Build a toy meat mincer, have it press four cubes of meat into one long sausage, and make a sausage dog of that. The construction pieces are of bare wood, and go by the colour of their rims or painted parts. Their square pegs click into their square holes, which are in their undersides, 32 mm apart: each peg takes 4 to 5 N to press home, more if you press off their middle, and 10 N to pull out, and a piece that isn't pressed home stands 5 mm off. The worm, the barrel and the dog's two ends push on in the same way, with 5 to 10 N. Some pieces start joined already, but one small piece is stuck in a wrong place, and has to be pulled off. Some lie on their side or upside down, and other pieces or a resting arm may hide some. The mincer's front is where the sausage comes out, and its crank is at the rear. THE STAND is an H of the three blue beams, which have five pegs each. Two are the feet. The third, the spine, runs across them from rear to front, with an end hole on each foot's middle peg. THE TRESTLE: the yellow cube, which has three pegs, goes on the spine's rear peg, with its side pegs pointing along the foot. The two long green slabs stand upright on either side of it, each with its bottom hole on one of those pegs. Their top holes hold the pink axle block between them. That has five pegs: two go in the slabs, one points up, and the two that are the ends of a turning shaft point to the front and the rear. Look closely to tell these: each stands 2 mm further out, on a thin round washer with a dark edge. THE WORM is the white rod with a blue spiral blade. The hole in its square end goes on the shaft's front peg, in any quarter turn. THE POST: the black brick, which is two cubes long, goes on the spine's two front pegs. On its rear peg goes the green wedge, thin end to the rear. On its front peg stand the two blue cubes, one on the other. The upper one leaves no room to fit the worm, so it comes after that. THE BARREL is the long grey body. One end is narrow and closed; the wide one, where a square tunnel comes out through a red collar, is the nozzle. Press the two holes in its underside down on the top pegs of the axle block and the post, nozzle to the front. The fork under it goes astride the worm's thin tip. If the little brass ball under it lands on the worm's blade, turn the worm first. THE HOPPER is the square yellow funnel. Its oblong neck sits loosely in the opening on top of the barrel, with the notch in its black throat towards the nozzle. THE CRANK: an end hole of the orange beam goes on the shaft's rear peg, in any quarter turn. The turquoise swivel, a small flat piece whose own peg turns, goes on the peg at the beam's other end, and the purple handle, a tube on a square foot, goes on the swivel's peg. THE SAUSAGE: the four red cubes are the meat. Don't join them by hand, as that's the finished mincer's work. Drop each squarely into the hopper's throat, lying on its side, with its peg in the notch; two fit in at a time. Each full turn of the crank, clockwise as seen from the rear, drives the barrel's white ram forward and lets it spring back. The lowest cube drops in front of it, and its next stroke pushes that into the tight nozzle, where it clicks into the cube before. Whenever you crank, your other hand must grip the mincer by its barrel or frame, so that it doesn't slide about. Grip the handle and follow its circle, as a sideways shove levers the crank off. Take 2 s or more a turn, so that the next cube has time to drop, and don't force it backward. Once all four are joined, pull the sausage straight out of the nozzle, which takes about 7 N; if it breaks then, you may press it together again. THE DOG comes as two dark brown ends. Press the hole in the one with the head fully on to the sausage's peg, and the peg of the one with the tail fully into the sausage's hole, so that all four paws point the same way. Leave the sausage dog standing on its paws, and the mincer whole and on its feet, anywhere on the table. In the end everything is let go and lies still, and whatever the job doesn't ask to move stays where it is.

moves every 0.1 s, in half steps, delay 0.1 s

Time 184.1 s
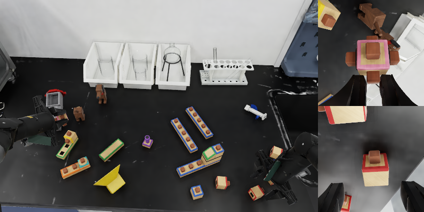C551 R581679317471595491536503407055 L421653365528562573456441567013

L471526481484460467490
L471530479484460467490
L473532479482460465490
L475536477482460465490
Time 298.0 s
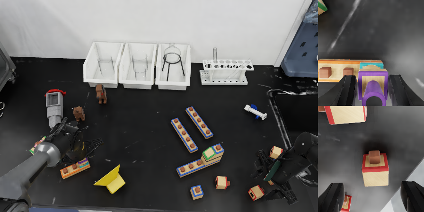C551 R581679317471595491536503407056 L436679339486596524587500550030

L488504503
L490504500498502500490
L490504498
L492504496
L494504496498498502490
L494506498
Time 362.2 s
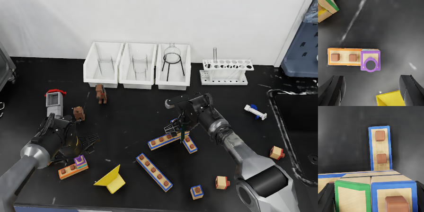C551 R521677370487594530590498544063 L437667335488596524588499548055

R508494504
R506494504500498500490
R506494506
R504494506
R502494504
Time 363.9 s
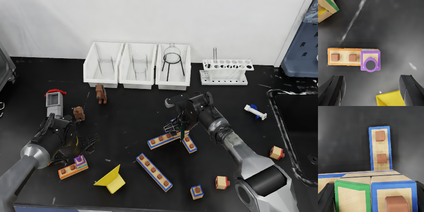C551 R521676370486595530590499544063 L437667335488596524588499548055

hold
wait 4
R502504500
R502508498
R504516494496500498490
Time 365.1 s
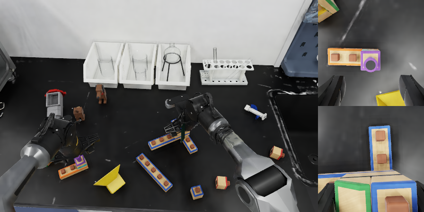C551 R522677370487595529590498544063 L437667335488596524588499548055

R509544482488500497490
R509550480486500495490
R511554477486502495490
R513558475484502493490
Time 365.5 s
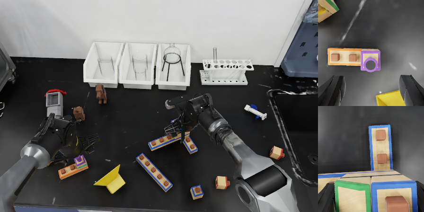C551 R522678370487595529590498544063 L437667335488596524588499548055

R513562473482502493490
R513560473482500493490
R513560473482500493490
R511554477484500495490
R509546482488502495490
R507534486490502496490
R504524492494500498490
R502514496498500498490
R500504500502500500490
R500500502
R498496504504500502490
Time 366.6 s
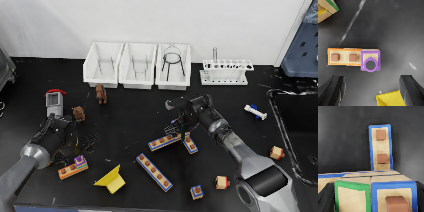C551 R522678370487595529590498544063 L437667335488596524588499548055

R498496504
R498498504
hold
hold
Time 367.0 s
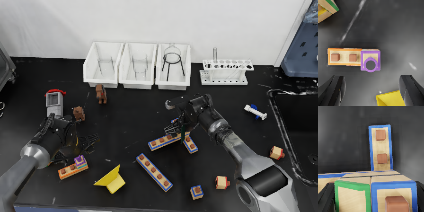C551 R522678370487595530590498544063 L437667335488596524588499548055

hold
R500494502 L506496502502504500500
R498490502 L512490505502506498500
R498470500 L529480513506518498492
R496452500502498502490 L545470520508528498492
R486430493506490504490 L563466521510538498486
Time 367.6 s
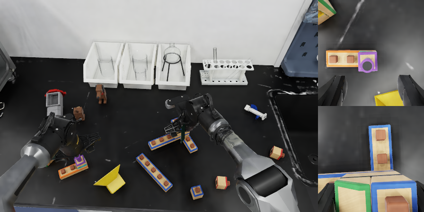C551 R521676370487594531590498544063 L439665337489596527591498542049

R479420485508484506490 L573464521510542498490
R474432459506474506490 L579466516508546500486
R467446437504466504490 L581470512508548500490
R472486423496466502490 L578478504506546500486
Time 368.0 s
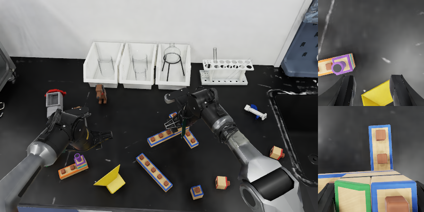C551 R520666366483593532585498553063 L450659340497594533598497518030

R480518421490470498490 L576484500504544500490
R487526443490478498490 L558490499502534498495
R492532458492486500490 L560492497502534498490
R492536466494490500490 L568494495502540500491
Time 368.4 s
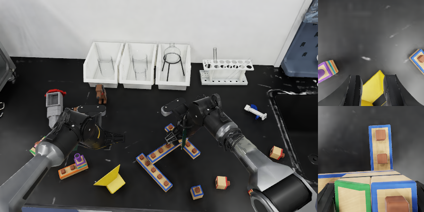C551 R519669356481595524577499563063 L459657340504594535600497497016

R491530476496492502490 L578496490502546500490
R489522484496494502490 L582498488502548500494
R490510492498496504490 L581502484502548500493
R490502494 L581502482502548500500
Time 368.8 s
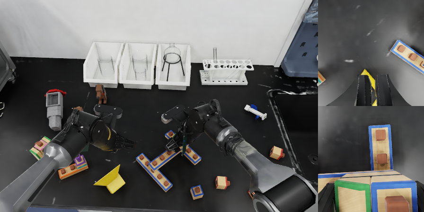C551 R519673353481596523576500565063 L470656337511593534596499471000

R490502494 L579506478500548500500
R490502492 L579508476500548500500
R490502492 L573514473498544500500
R490500492 L563516471498538500500
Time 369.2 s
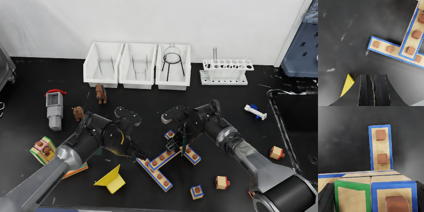C551 R519673353481595523576500565063 L481657333518594530585501447000

R490500492 L553516473498532500500
R490500492 L543518476496526500500
R490500492 L537518478496520498500
R490502492 L531518481496516498500
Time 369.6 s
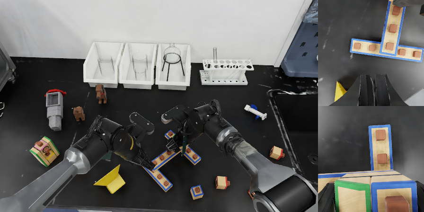C551 R519673353481595523576500565063 L487659330520594527575503434000

R490502492 L527518483494514498500
R490500492 L525518483494512498500
R490500492 L521518485494510498500
R490502492 L519516483494510498500
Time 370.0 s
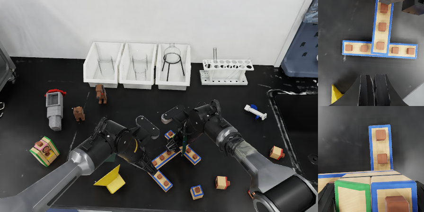C551 R519673353481595523576500565063 L489660328521595525570503429000

R490502492 L519518481494510498500
R490502492 L517516483494506498500
R490500492 L515514487494504496500
R490500492 L512512489496502496500
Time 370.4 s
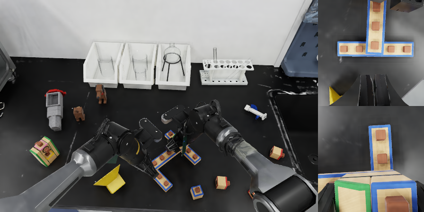C551 R519673353481595523576500565063 L490661327521595523567503426000

R492502494 L512510491496500496500
R494500494 L512510491496500496500
R494500496 L512508493
R494500496 L512508493
R494500496 L510508494
R494500496 L512508493
R494500496 L512508493
R494500496 L512508493
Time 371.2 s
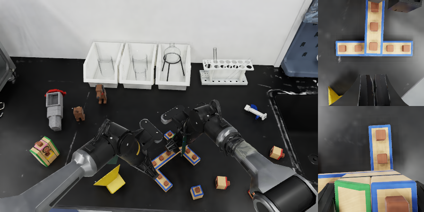C551 R518673353480595522576501566063 L490661327521595523567503426000

R496502496 L512508493
R496500498 L512508493
R498500498 L510508496
L506506498
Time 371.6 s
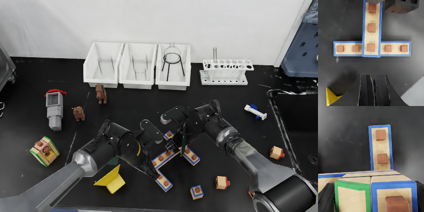C551 R518673353480595522575501566063 L491662326522595522567501426000

L502502498
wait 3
R498502498
R496504500502496500490
R496510500504494502490
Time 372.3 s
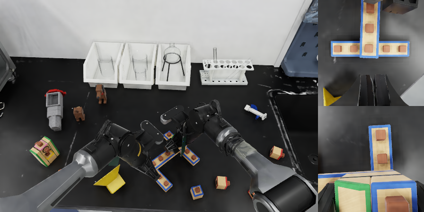C551 R518673353479595522575501566063 L491662326523595521567501426000

R496516500506494502490
R496516502506496502490
R496516502
R498510502
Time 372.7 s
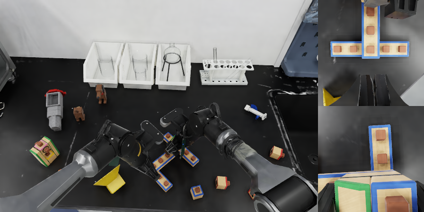C551 R518676352478595524573500568063 L491662326523595521567501426000

R498508502
R500506500
R500504500
hold
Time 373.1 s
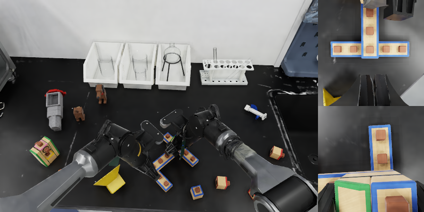C551 R517677353478594524573500568063 L491662326523595521567501426000

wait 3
R500504500
R500508500
R498510500
R498508500
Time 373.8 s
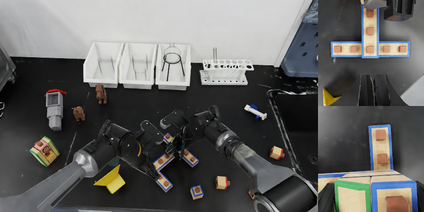C551 R517677352478594524573500568063 L491662326523595521567501426000

R500508500
R500508498
R500508498
R500508498
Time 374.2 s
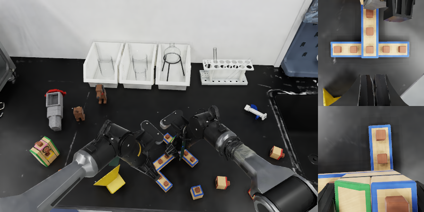C551 R517677353477594525573500568063 L491662326523595521567501426000

R500508498
R500508500
R500506500
R500506500
R500506500
R500506500
R500506500
R500506500
R500506500
R500506500
R500504500
R500504500
R500506500500500498526 L488498505500496500500
R500508498500500498526 L478494509500492500500
R502508498498500498521 L453486518502484498500
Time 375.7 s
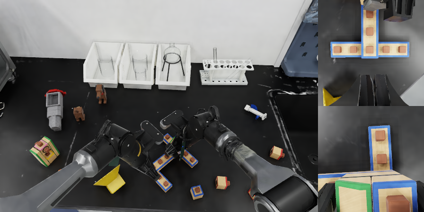C551 R517677353477594525573500568084 L491663326523595521568500426000

R504510498 L431476523504478498500
R506510500 L427474523504476498500
R508508500 L425472524504474496500
R508506498 L421474524504472498500
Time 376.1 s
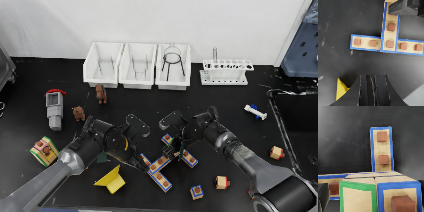C551 R517678352477594525573500569088 L480659331522594527576501435000

R510504498 L417474524504470498500
R510504498 L437482517502476498500
R512496493 L433482519502476500500
R516486491 L425482522504472500500
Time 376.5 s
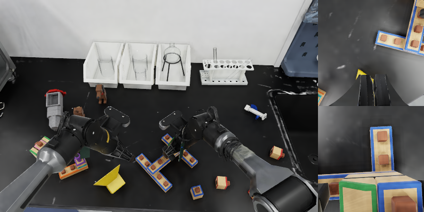C551 R517678352477594525573500569088 L469655334520593532585500447000

R518478489 L417478524504470500500
R518480491 L437482519504476500500
R523464487 L437486519500472500500
R529450481496502496500 L429486525500466498500
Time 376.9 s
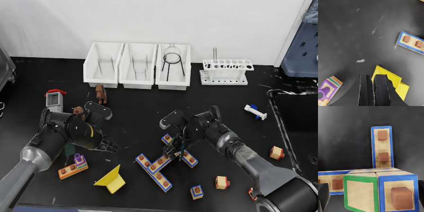C551 R517675351477594525573500569088 L459653338516592536591500459000

R537436476496504496500 L465502518494472500500
R541428476498506498500 L504520510488482503500
R533450486 L520522505488492503500
R536464490500506498500 L532526498488500505500
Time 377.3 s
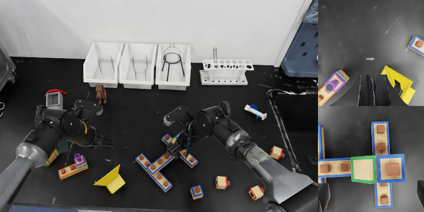C551 R521664348477594525573500568088 L456654339512593534596498471000

R536476492498508498500 L536524496490506504500
R540482492498510496500 L538522494492508504500
R538486492496510496500 L532520494492506504500
R534492492496508496500 L526516497492504504500
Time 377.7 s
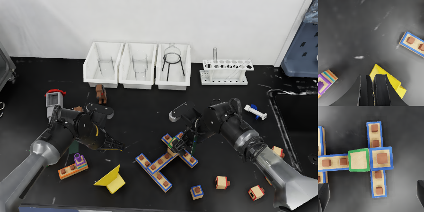C551 R524659347477594527575500566088 L462657338513595530594498467000

R530494495496508496500 L520514497494504504500
R526498495496506496500 L512510499496502504500
R526500495496506496500 L510508500496502506500
R528500495498506498500 L510510500496502506500
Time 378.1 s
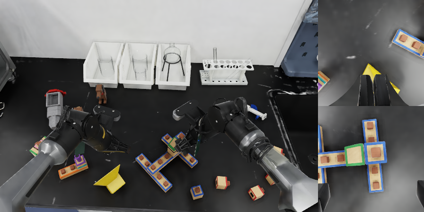C551 R526658346477594527576500565088 L465658337513595528594498465000

R530500495498508498500 L512510499496502504500
R528500497498508498500 L512510499496504504500
R522500499498508498500 L508508500
R518502501498506498500 L504504502
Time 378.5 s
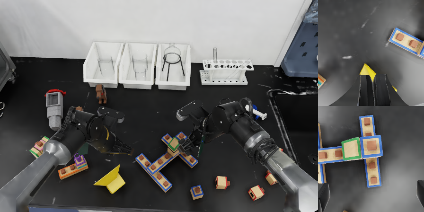C551 R529657345478594527577500564088 L467660336512596527593498463000

R516506501
R514506501 L498502504
R514506501 L498502502
R512506501 L498504502
R512506501 L498502502
R512506501
R512506501 L498502502
R512506501 L498502502
R512506501 L498504502
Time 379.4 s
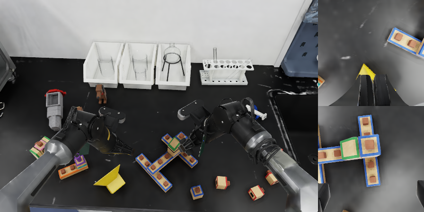C551 R529657345478594527578500563088 L468660336512596526593498463000

R508506500 L498502502
R506504500
R502504498
R502504498
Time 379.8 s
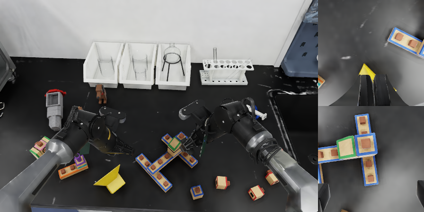C551 R530657346479594527578500562088 L468660336512596526593499463000

R502504498
hold
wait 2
R508498500500502500500 L510504498498502500500
R516494499500504500500 L518506495498504500500
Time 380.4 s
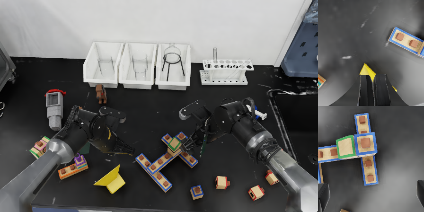C551 R531657346479594527579500562088 L468660336511596526593499463000

R538486492502510500500 L544514490496510502500
R553476487504516502500 L563520487494516504500
R546478490504514502500 L556518489496514502500
R548478490506516502500 L558520489496514502500
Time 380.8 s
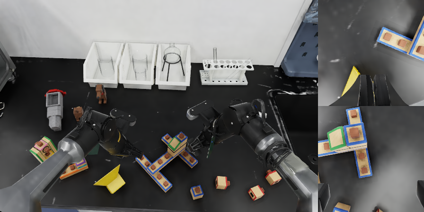C551 R538654343481594529583499556088 L476663335511597522590500456000

R553480485506518502500 L564520489496516502500
R561480481506520502500 L573522486496518502500
R544486490506514502500 L552516490498514502500
R536490492506512502500 L544516492498510502500
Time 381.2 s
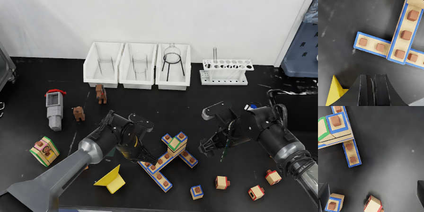C551 R547650340483593533588499548088 L487667333512598519585500447000

R530494493504510502500 L540514494500508502500
R530496493504510502500 L540514494500508502500
R526496495504508502500 L536512494500508500500
R522498497504508500500 L528508497500506500500
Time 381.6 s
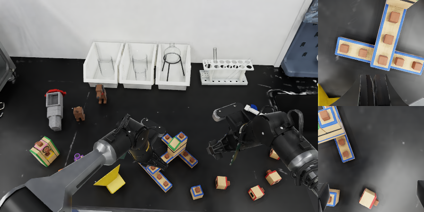C551 R552649337484592535590499543088 L493670331511598516582500443000

R516500501504506500500 L522506499
R510502504 L516506501502504498500
R508504504 L512506501
R508504506502504500500 L512506501
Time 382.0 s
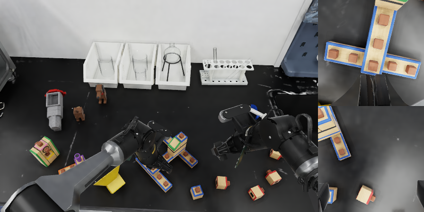C551 R554648336485592537591498540088 L496673331511598515581500442000

R506504506 L512506499504504498500
R504504508 L508506500
R502504508 L504506500
R500506510 L498504498
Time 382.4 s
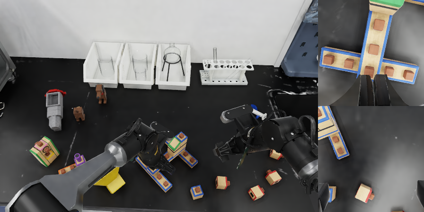C551 R555648335486592537592498540088 L498674332512598517581500441000

R500506510 L496502496
R498506510 L496500496
R498506510 L498500496
R498506510 L498498496
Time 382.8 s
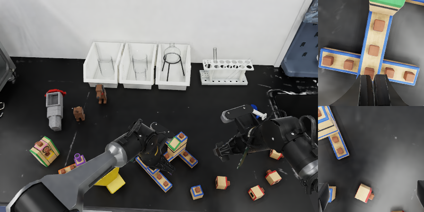C551 R555648335486592538592498539088 L498674332512598517581500441000

R498506510 L498498496
R498506510 L496498498
R498506508 L496498498
R500506506 L496498496
R500506504 L496498498
R500504502 L496498498
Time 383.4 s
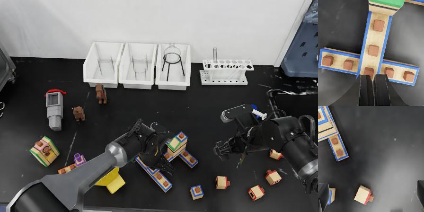C551 R555648336486591538592498539088 L498675332512598517581500441000

R500504502 L496498496
R500504502 L496498498
L496498498
L496498498
L496498498
L496502498
L496506498
L496510500
L496512502
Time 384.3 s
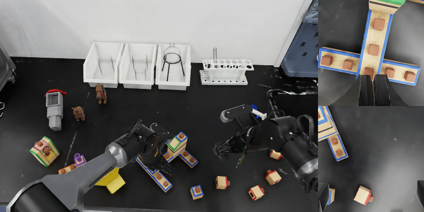C551 R555648336486591538592498539088 L498676331512598517581500441000

L496512502
L496514502
L496516500
L496512500
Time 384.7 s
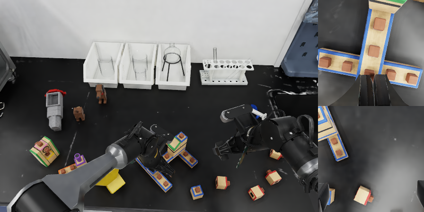C551 R555648336486591538592498539088 L498678331512598517580501441000

L496510500
L496508502
L496506502
L496504500
